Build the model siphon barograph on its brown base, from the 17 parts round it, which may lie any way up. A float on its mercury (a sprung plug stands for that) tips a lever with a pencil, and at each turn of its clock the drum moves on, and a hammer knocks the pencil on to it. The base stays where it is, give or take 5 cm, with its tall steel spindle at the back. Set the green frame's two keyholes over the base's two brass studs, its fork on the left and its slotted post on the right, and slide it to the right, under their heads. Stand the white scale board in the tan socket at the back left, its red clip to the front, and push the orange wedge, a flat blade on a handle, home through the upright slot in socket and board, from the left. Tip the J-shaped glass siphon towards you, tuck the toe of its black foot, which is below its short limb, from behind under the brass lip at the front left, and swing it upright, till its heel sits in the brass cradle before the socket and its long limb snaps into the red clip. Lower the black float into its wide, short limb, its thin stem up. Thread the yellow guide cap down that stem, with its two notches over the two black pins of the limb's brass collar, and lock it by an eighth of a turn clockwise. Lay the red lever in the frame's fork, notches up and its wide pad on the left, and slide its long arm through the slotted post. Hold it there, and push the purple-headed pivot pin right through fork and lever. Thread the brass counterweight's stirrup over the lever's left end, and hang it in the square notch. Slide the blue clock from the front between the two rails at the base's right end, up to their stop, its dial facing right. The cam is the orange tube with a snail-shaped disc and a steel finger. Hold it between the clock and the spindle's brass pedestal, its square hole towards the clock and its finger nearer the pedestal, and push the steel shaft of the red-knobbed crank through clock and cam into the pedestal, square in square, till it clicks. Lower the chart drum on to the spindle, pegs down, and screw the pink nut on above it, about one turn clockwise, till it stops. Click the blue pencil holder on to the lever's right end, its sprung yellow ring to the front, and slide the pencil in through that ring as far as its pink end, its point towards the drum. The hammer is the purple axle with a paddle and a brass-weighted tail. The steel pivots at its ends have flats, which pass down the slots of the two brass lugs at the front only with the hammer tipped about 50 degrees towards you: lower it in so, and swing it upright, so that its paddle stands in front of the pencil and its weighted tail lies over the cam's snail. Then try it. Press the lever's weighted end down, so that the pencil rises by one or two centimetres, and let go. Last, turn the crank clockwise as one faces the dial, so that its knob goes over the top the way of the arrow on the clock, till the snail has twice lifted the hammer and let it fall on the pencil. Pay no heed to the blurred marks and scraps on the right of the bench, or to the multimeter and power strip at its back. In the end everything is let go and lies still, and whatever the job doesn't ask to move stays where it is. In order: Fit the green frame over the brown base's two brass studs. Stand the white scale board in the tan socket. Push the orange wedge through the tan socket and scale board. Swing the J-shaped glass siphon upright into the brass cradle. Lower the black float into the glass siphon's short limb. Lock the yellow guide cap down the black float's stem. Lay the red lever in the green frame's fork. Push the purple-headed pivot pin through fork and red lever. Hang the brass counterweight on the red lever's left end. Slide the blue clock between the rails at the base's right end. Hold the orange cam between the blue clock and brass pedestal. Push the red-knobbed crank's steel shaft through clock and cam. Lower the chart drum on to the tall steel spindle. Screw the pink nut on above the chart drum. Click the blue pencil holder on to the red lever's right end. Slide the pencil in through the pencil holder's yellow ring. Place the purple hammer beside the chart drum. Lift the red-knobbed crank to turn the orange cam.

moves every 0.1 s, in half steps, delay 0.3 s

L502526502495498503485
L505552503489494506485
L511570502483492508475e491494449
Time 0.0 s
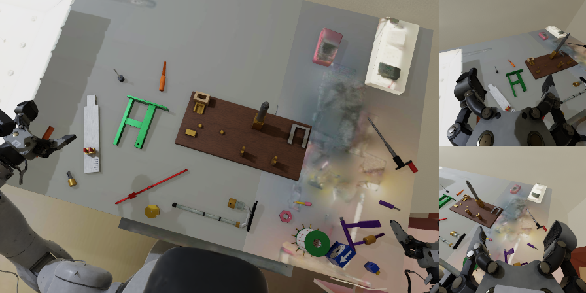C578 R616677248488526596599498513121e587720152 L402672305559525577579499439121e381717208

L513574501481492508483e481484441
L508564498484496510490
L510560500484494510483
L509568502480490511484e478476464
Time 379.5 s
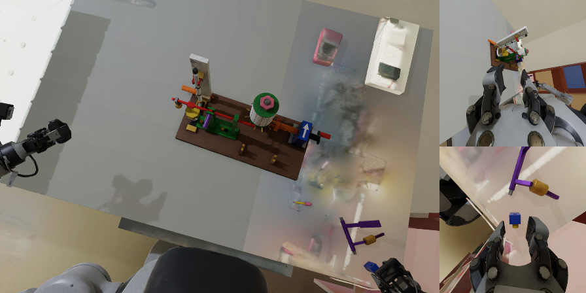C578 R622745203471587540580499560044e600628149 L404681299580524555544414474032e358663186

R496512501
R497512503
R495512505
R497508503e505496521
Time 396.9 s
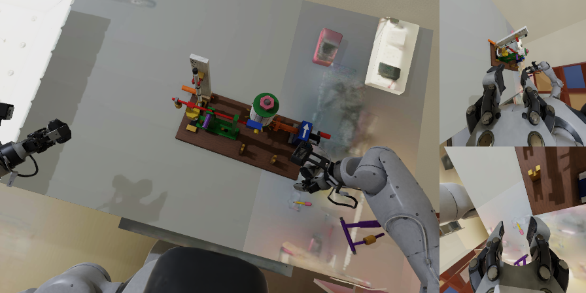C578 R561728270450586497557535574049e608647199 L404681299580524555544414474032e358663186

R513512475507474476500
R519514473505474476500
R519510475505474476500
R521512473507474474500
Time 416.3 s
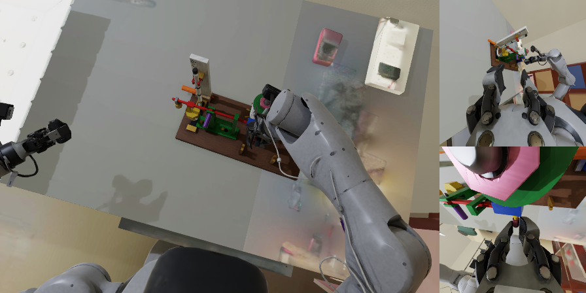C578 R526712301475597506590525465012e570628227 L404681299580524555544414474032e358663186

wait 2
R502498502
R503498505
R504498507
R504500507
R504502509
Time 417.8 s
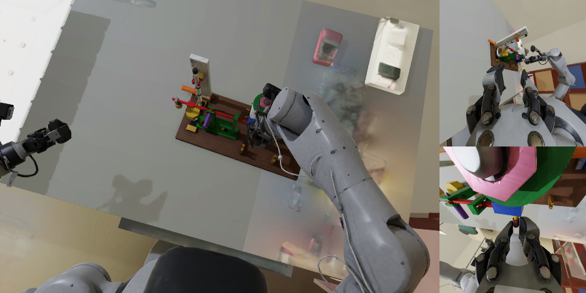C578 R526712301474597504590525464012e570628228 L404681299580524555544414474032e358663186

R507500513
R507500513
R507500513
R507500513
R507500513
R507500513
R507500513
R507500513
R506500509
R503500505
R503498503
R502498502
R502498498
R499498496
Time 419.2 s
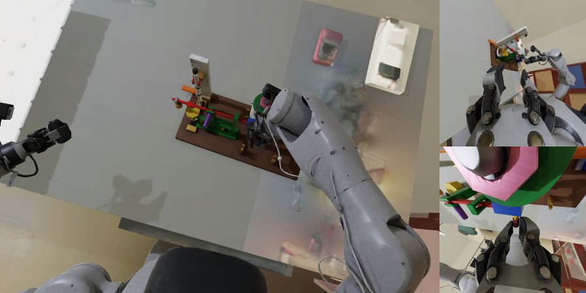C578 R526712301475597505590525465012e570628228 L404681299580524555544414474032e358663186

R500498498
hold
hold
hold
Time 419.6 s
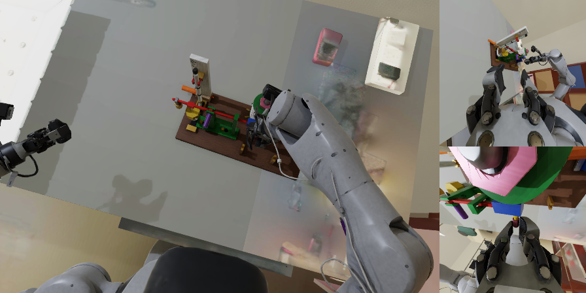C578 R526712301476597507590525465012e570627227 L404681299580524555544414474032e358663186

R500506500
R500512500
R500512500
R500508498500500500514
R500504500500500500509
R500502498498500500506
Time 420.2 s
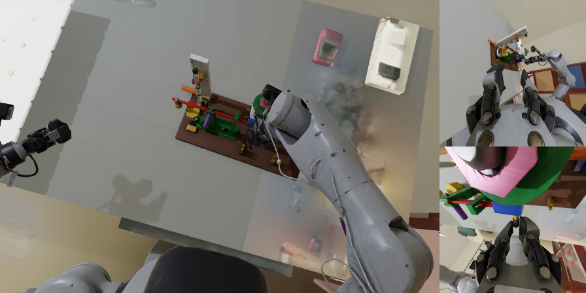C578 R526712301476597507590525465012e570627227 L404681299580524555544414474032e358663186

hold
hold
hold
R499504494
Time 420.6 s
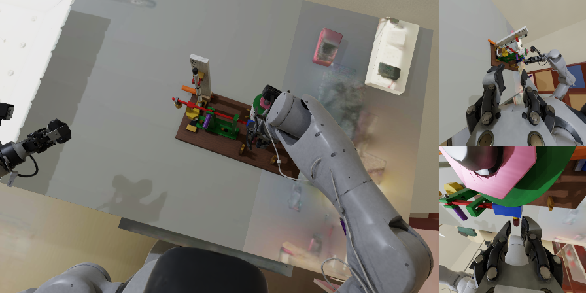C578 R526713301476597507590525465020e571628227 L404681299580524555544414474032e358663186

R496502491
R495502489
R498498490
R499498494
hold
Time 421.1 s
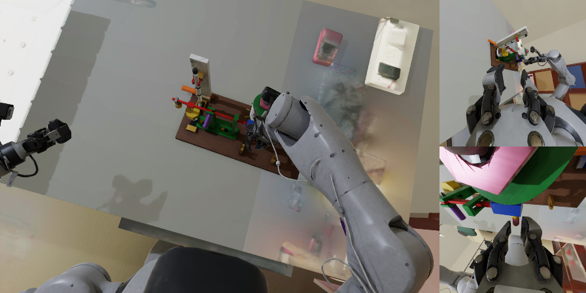C578 R526713300476597506590525465020e571628227 L404681299580524555544414474032e358663186

hold
hold
R500502500511498502500
R500504500521496504500
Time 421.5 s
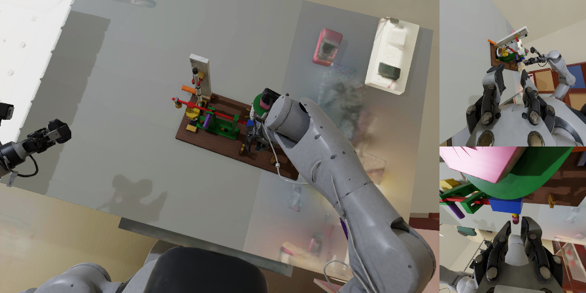C578 R525713299476597506590525465020e572627226 L404681299580524555544414474032e358663186

R499504494522496506500
R498504492520496506500
R499504494511498504480
R499502496502498502480
R498500500500498500489
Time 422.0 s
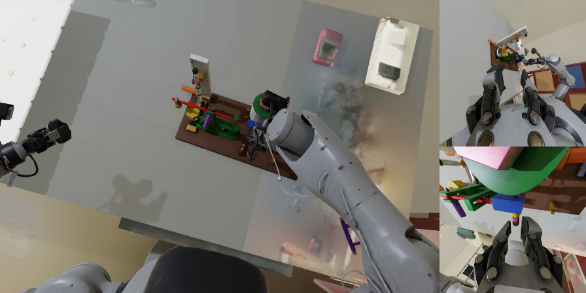C578 R525714299473594519590531471020e577627223 L404681299580524555544414474032e358663186

R500500500500500500489
R500500500500500500489
R501500504
R501498506496500501490
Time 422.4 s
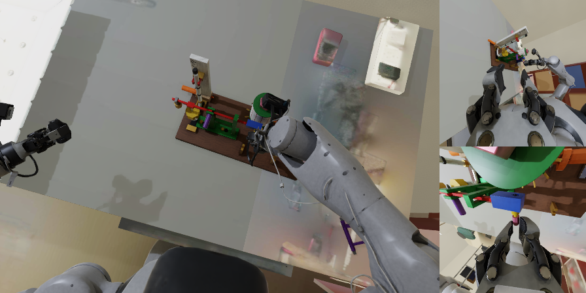C578 R525715299472594522590533472012e579627221 L404681299580524555544414474032e358663186

R504498509494500501490
R505500511494500501490
R504502507
R501504504
hold
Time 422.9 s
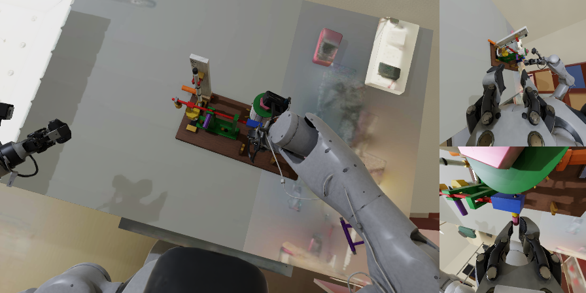C578 R526714300471594519590534471012e579627222 L404681299580524555544414474032e358663186

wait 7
R500500500500500500514
R500500500500500500510
R500500498500500500507
hold
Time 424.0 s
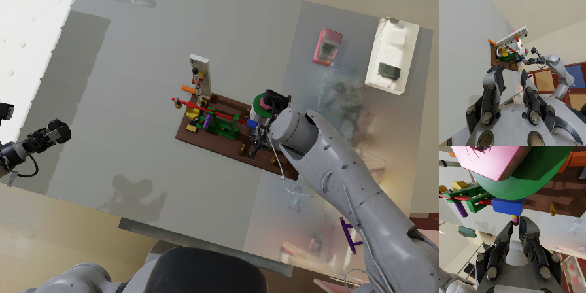C578 R526714300471594518590533471012e578627223 L404681299580524555544414474032e358663186

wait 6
R505482493
R509466484
R518452478501496496515
R523448474500494492515
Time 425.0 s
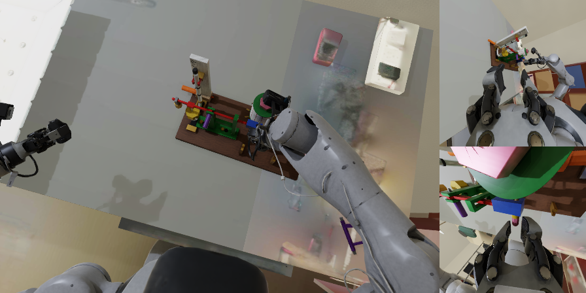C578 R526714300471594518590533471020e578627222 L404681299580524555544414474032e358663186

R542456475505486485524
R558466475507478478517e516476462
R541482483505488485510e515490474
R537484484507486486500
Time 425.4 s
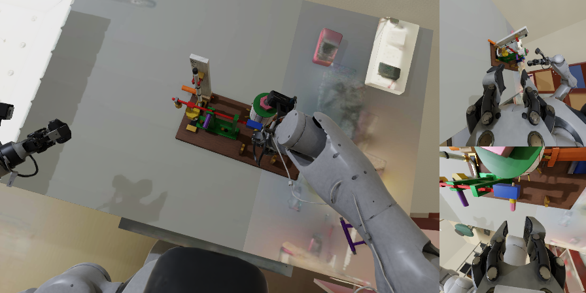C578 R530705295475595517592529475036e579622217 L404681299580524555544414474032e358663186

R553482478510474479500
R562478476510470479500
R560478477510472481500
R559482479511470485500
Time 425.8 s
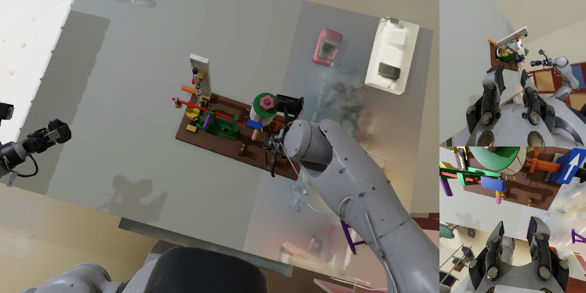C578 R540701291485597520598517490049e582618210 L404681299580524555544414474032e358663186

R557484479512468487500e543508452
R559486479512468487500e549516451
R553488478512468491500
R557490479512468491500
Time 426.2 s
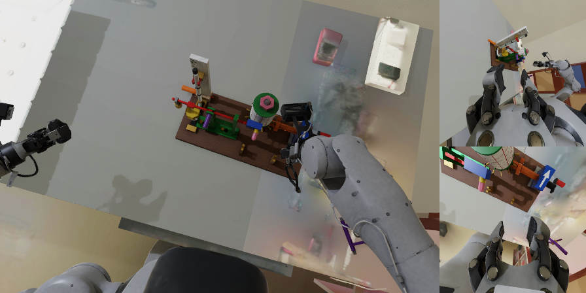C578 R552697287493596526599503514049e586616201 L404681299580524555544414474032e358663186

R561492481513468493500
R563494480515468493500
R565496480515468493500
R566498482511468494500e554558445
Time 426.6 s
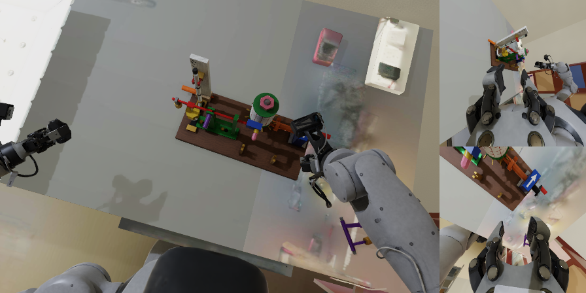C578 R563695283494594533592493539049e595619191 L404681299580524555544414474032e358663186

R566500484511468495500e551568452
R566506484510466498500
R570508485507466496500
R572510482505468497500
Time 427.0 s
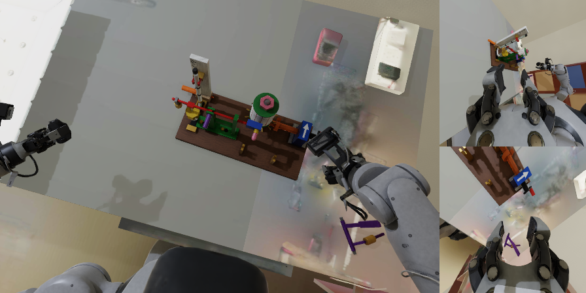C578 R577695280491592539578482560049e604627180 L404681299580524555544414474032e358663186

R569512481504468499500e527564474
R566514475500466500500e522562481
R559518471500470498500
R535512484500482502500
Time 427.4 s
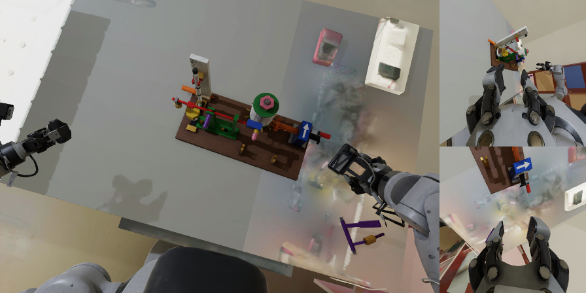C578 R590696275483590540558476578049e610638172 L404681299580524555544414474032e358663186

R530510479497478503500e383288538
R545512464493464497500e370278561
R573516431488454492500e377310566
R589516403482446492500e407364553
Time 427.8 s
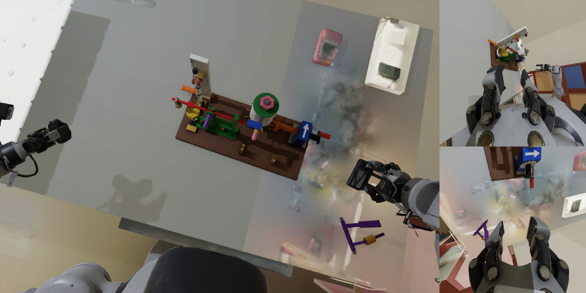C578 R597700272475590537543476587049e612643170 L404681299580524555544414474032e358663186

R591518380476440491500e433410541
R585520363472434492500e449436538
R576526352465434491500e457452538
R568532350461436490500e460460543
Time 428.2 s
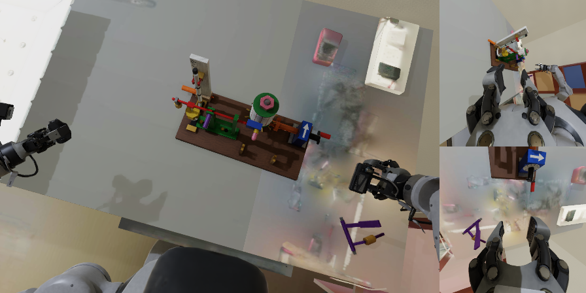C578 R601703272472589535528473592049e604626175 L404681299580524555544414474032e358663186

R557536359463444490500e464466543
R546530390469460490500e471476535
R530520440481480490500
R513512477492490493500
